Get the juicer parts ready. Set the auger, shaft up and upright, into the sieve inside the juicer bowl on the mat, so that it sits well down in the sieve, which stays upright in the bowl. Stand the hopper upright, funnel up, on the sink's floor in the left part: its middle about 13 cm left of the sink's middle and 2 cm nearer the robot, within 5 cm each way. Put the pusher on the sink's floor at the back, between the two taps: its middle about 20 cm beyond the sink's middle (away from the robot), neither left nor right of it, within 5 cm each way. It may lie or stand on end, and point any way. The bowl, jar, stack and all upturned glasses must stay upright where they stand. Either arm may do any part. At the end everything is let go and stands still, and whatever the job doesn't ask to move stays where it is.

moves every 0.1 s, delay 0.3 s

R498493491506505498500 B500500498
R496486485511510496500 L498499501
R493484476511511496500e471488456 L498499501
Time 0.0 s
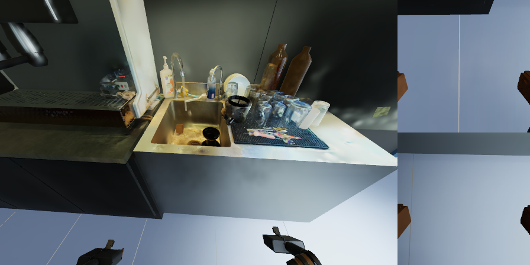C539 R604720300499590543600502497072e609635192 L396723287500590544600503496072e390632182 E500538

R494481476512511496500e467484457
R497478473513510498500
R498476471513510500500
R503469469512509501500
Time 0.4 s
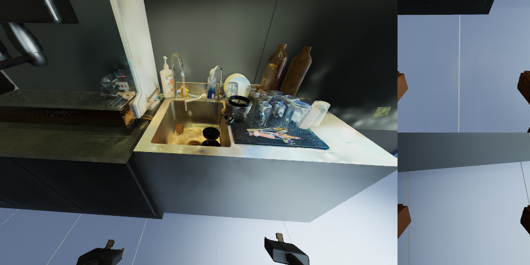C539 R604713294512582556598498482072e598631179 L396723287500590544600503496072e390632182 E500538

R507464467512507503500
R513461471509503506500
R517458475506499508500
R520455482503495509500
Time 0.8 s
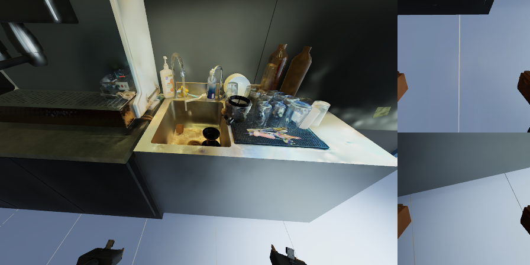C539 R604699282521568570595503469072e584620161 L396723287500590544600503496072e390632182 E500538

R521456485500492510500
R519455490499489510500
R520454494497489510500e605459499
R518452500495488510500
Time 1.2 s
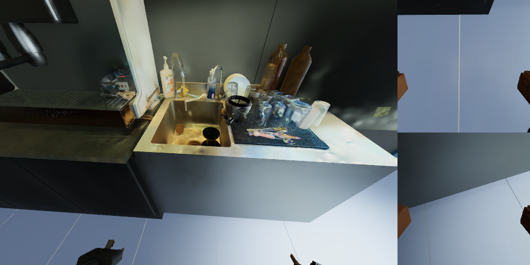C539 R612681272511565576594518471072e600608146 L396723287500590544600503496072e389632182 E500538

R517451504493487510500
R514450508492488508500
R511451510491489506500
R504450514490491505500
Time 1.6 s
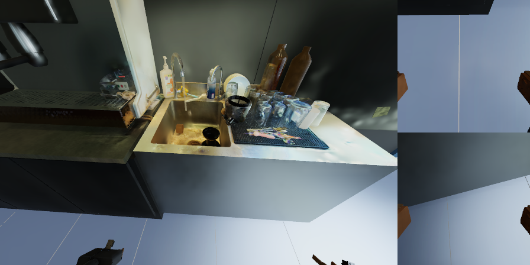C539 R620658270484569570592536485072e649584149 L396723287500590544600503496072e389632182 E500538

R501451517490492503500
R496453520490495501500
R492454521489498499500e521449558
R486457521489500497500e514459560
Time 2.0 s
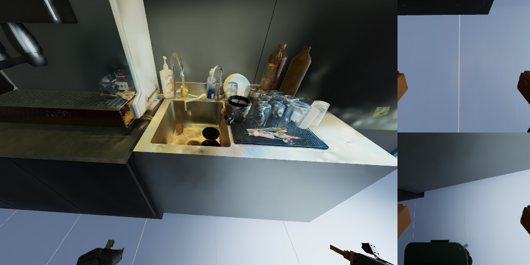C539 R623638275470575559590543490072e678557168 L396723287500590544600503496072e389632182 E500538

R484456525491502495500
R478457526492503493500
R476459526492505491500
R473460526492506489500
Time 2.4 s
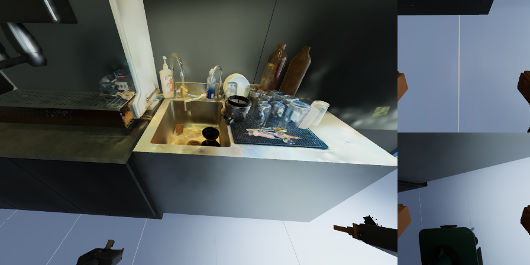C539 R619619283470585544590541483072e687533196 L396723287500590544600503496072e389632182 E500538

R471462527493507489500
R469465526493507487500
R468466525494509486500
R468468524495509487500
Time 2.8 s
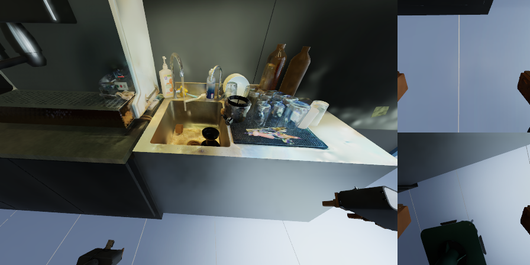C539 R607601294488594532591524466072e677509233 L396723287500590544600503496072e389632182 E500538

R470472522495509487500
R481483514498505492500
R494495505
R501499501
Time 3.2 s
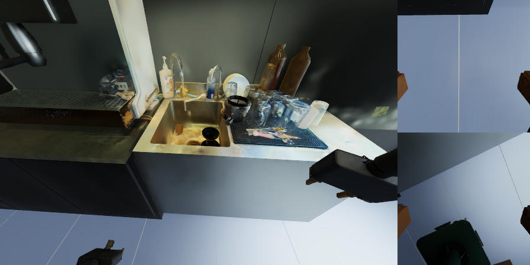C539 R596590303508597523588504452072e658492255 L396723287500590544600503496072e390632182 E500538

R502499501
R502499501
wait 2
B505502504
B509504508
B514506511
B517507512
B518508514
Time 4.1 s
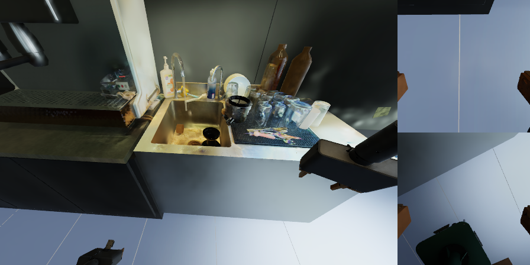C539 R593587306513597522587500450072e649488262 L396723287500590544600503496072e389632182 E500538

B518508515
B518508515
B518508515
B518508515
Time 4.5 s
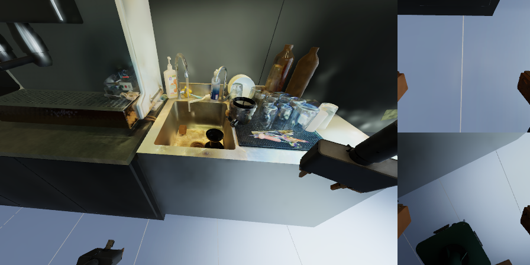C539 R593597304513597523587500451072e650498261 L397733283499590544600503497072e391642178 E500538

B518508515
B518508515
B518508515
B518508515
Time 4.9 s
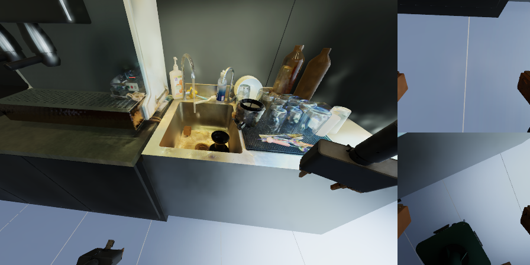C540 R591592306512597523588500452072e649493263 L395728282498590544600503498072e391637177 E500538

B518508515
B518508515
B519508515
B519508515
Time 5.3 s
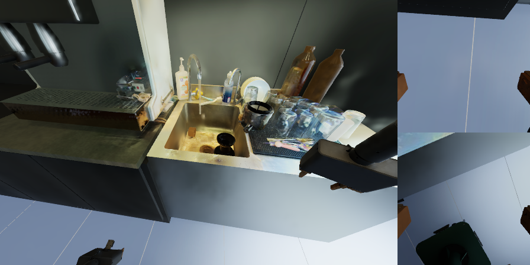C540 R591591304513597522587500450072e648493260 L394727285499590544600503496072e388636180 E500538

B519508515
B518508515
B518508515
B518508515
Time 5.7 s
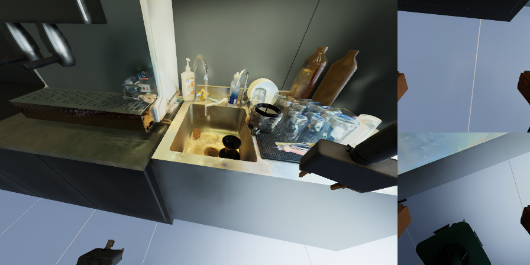C539 R591591304513597523587500451072e647493260 L394727284499590544600503496072e389637179 E500538

B518508515
B518508515
B518508515
B518508515
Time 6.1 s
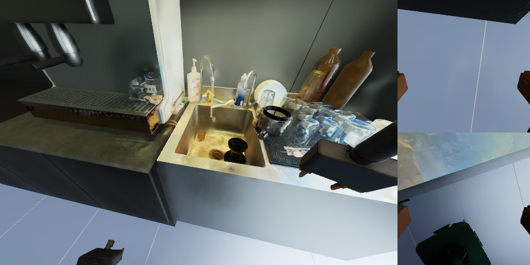C539 R590591301513597522587500450072e647493257 L393727282499590544600503496072e387636177 E500538

B518508515
B519508515
B519507515
B519507515
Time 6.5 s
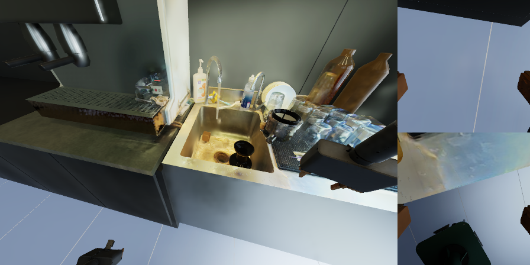C539 R590595303513597523587500451072e647496260 L394731283499590544600503497072e388640178 E500538

B518508515
B518508515
B518508515
B518508515
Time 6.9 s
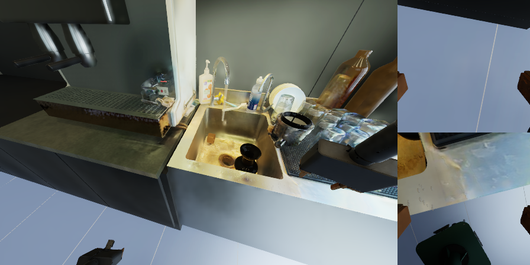C539 R589593305513597522587500450072e646495261 L393729286499590544600503496072e387639181 E500538

B518508515
B518508515
B519508515
B519507515
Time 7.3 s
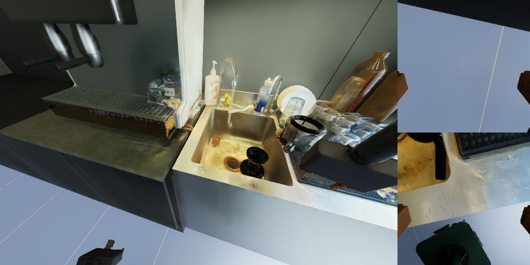C539 R590591307513597523587500451072e647493263 L394727286499590544600503497072e388637181 E500538

B519507515
B519507515
B518508515
B518508515
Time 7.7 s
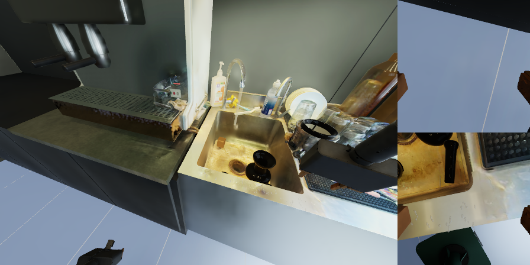C539 R589590306513597522587500450072e645492262 L392726287499590544600503496072e386635182 E500538

B518508515
B518508515
B518508515
B518508515
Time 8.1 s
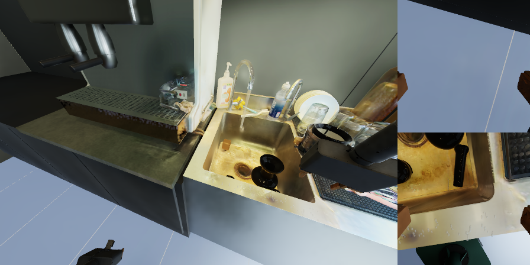C539 R590592306513597523587500451072e647494262 L394728285499590544600503497072e388638180 E500538

B519507515
B519507515
B519507515
B519508515
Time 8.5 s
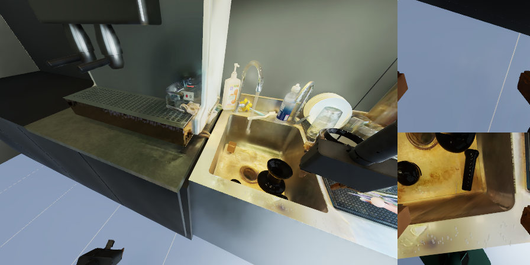C540 R588593303513597522587500450072e645495259 L392729285500590544600503496072e385639180 E500538

B518508515
B518508515
B518508515
B518507515
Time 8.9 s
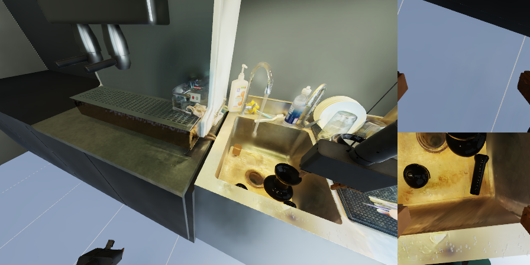C539 R590591304513597522587500450072e646492260 L393727284499590544600503496072e387636179 E500538

B519507515
B519507515
B519508515
B519508515
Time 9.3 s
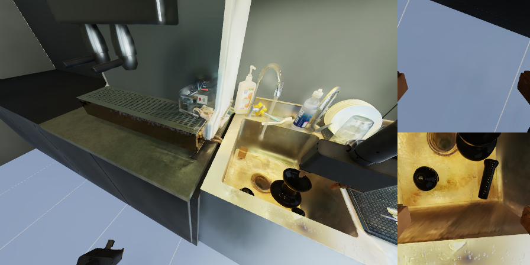C538 R594590306513597522586500449072e650491261 L397726290500590544600503494072e389635185 E500538

B518508515
B518508515
B518507515
B518507515
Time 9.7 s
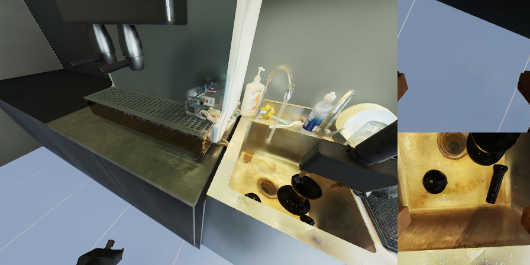C539 R593594308513597523587500450072e650495264 L397730288499590544600503496072e391639183 E500538

B519507515
B519507515
B514506511
B509504506
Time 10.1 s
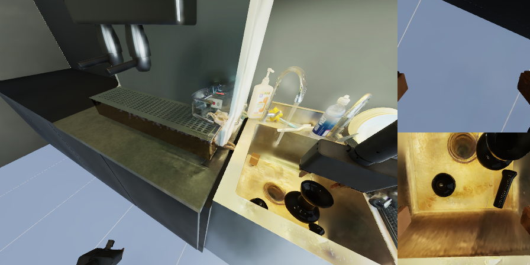C539 R593591304512597523587500451072e650493261 L397727282499590544600503497072e392636177 E500538

B505502503
hold
hold
hold
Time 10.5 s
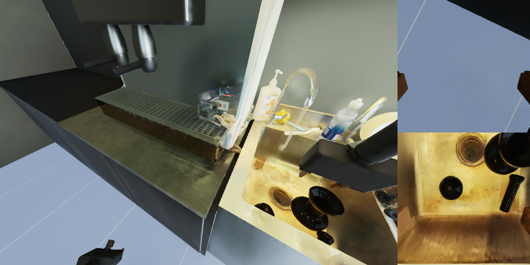C540 R591593301513597522586500449072e647494256 L394729284500590544600503495072e387638179 E500538

E225533
E225533
E269513
E340501
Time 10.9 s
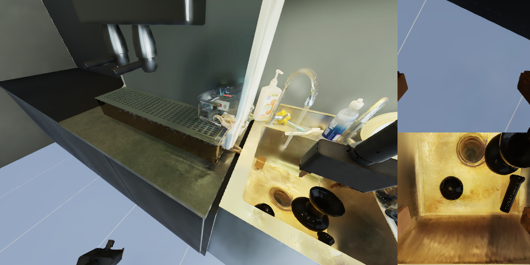C540 R591593301513597522586500449072e647494256 L394729284500590544600503495072e387638179 E487540

E412500
E476500
hold
hold
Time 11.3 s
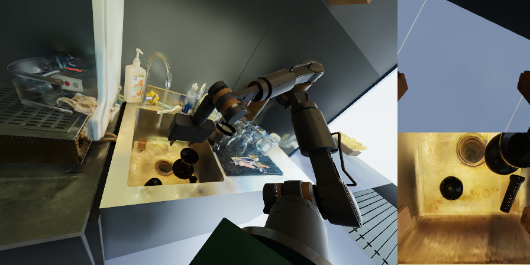C533 R512588349493597525596500529072e583489360 L391724193468590530572503570072e463633116 E449545

R498506500498504500500e496503502
R491523502493513498500e481511507
R484544504488524496500e464523511
R481563504486534494500e452535514
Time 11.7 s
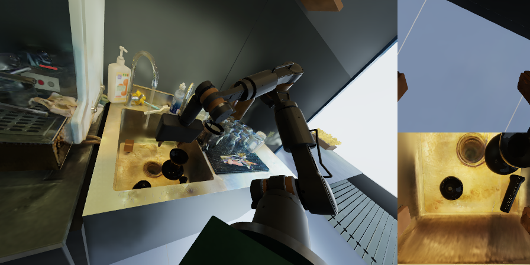C531 R502589350491597524594501535072e569492368 L396724184465590527565503576072e474634114 E445545

R480578502486541492500e444546514
R482586498488542491500e445555511
R485587496490541490500e449559507
R491578494492536491500e460555503
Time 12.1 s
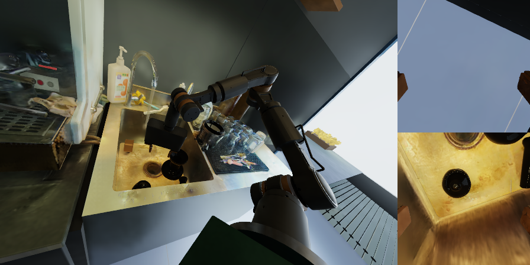C531 R494614352505600504599496485072e554505372 L396724184465590527565503576072e474634114 E445545

R494564494495529492500e470547500
R498539496498517495500e482530499
R500515497499506498500e494511499
R500502499
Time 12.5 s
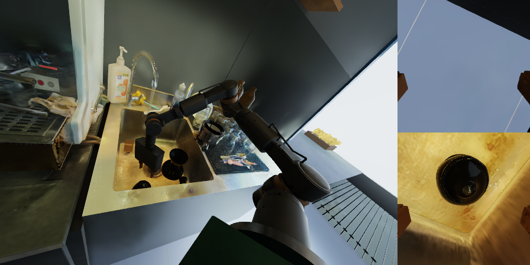C531 R490643350515598487578481441072e538523374 L396724184465590527565503576072e474634114 E445545

hold
hold
hold
R500506499
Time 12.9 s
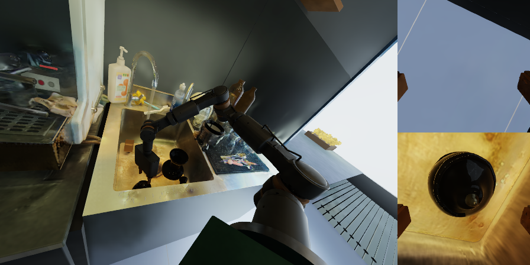C531 R490651349517597484570477433072e534530374 L396724184465590527565503576072e474634114 E445545

R500512498
R500514497
R500514497
R500514497
R501514497
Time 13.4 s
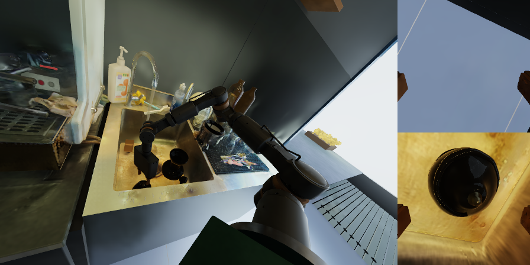C531 R489654348516597484571477433072e533532374 L396724184465590527565503576072e474634114 E445545

R501514497
R500509498
R501507498
R501508498
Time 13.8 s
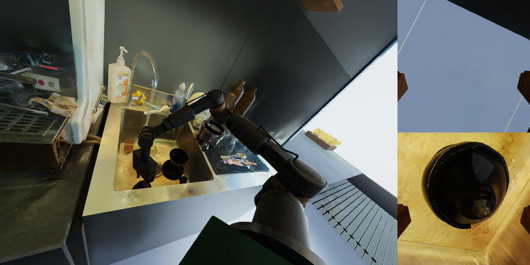C531 R489659347516597484571477433072e531535373 L396724184465590527565503576072e474634114 E445545

R501507499
R501505499
R500502499
R501501500
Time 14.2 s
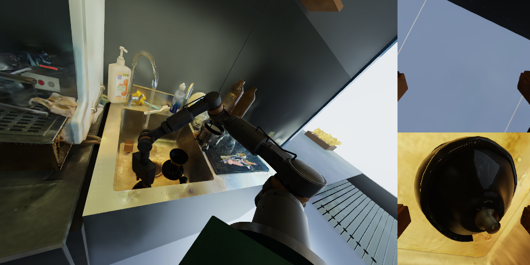C531 R490663346516597484571477433072e530538373 L396724184465590527565503576072e474634114 E445545

R500501500501500500460
R500500500501500500460
R500500500500499500460
R500500500500500500460
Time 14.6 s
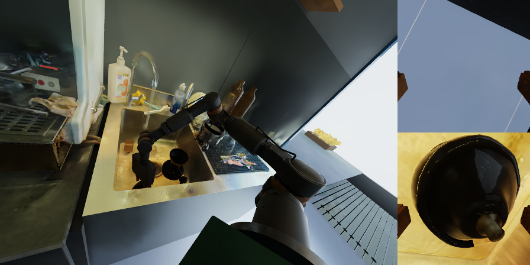C531 R490664346516597484571477433068e530538373 L396724184465590527565503576072e474634114 E445545

R500500500500500500460
R500500500500500500460
R500498500
R500496500
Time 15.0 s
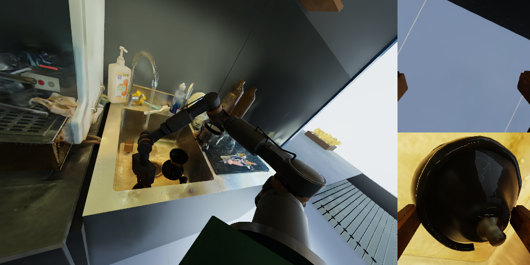C531 R490664346516597484571477433058e529538373 L396724184465590527565503576072e474634114 E445545

R500493500
R500489500
R500480500
R499472500
R499462500
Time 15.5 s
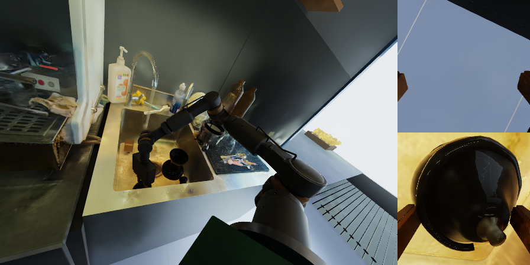C531 R490662346517597485571477433058e530536373 L396724184465590527565503576072e474634114 E445545

R499456500
R498474501
R498494501
hold
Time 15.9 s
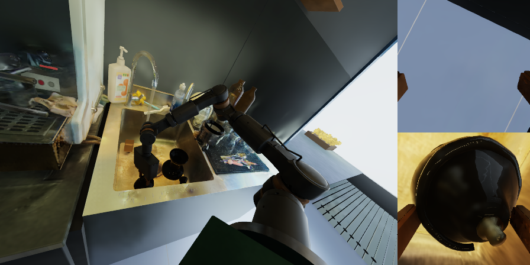C531 R491646346517597485571477433058e533528373 L396724184465590527565503576072e474634114 E445545

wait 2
R509480508500492500490
R519461517500485500490
R519453520500484501490
R519455519500484501490
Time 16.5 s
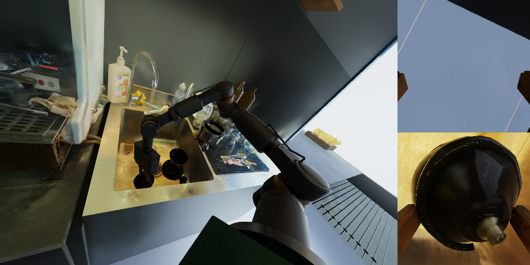C531 R492642348519597486574476437058e538522374 L396724183465590527565503576072e474634113 E445545

R519455519500485501490
R519455520500485501490
R520454520500484501490
R519455519500484500490
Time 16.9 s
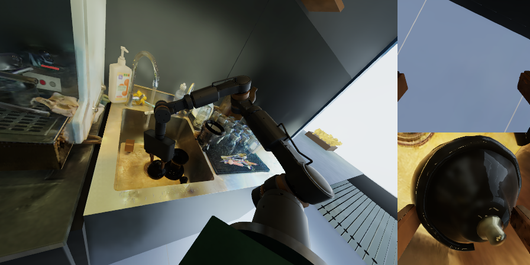C531 R500624355520597489586477455058e549513375 L396724184465590527565503576072e474634113 E445545

R519454519500484500490
R519453520500485501490
R520454520500485501490
R519455519500484501490
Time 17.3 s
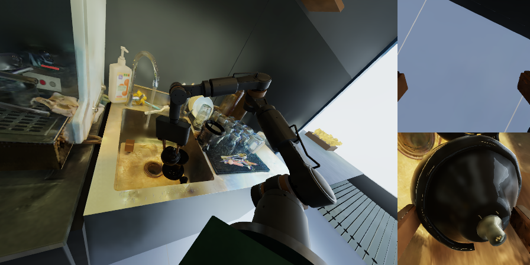C531 R510602365523597496595477481058e565504375 L396724184465590527565503576072e474634113 E445545

R520454519500484501490e529480489
R519455519500484501490e526480486
R520453521501485501490
R520455519501485501490
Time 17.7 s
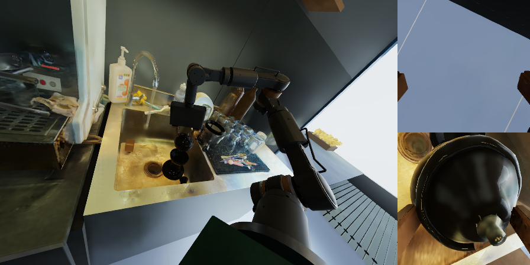C531 R519582373522597501597478507058e578498373 L396724184465590527565503576072e474634113 E445545

R520454520500484501490
R519454520500484501490e520485485
R510473511501492501490e510487487
R502492503
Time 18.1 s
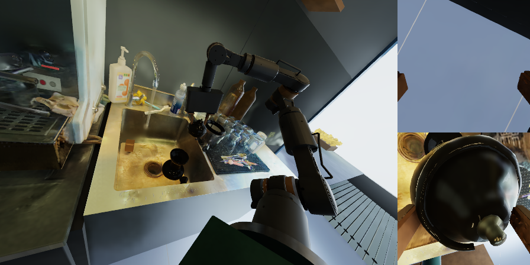C531 R527565380522597506593477528058e587493369 L396724184465590527565503576072e474634113 E445545

hold
hold
hold
hold
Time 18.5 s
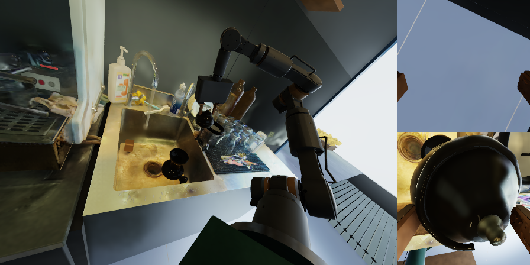C531 R531555385520598509590478537058e593490366 L396724184465590527565503576072e474634113 E445545

R513501516e510505502
R544504550e534516506
R571509569e552525506
R564511552e545522503
R530506521e521511500
R506501503
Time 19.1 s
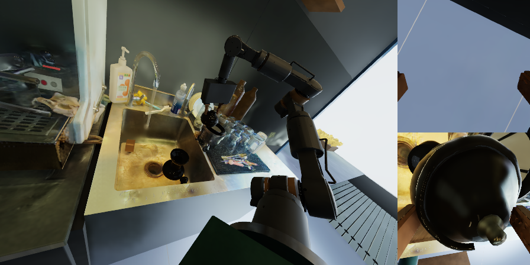C531 R547558402520597509590478538058e601494367 L396724184465590527565503576072e474634114 E445545

hold
hold
hold
hold
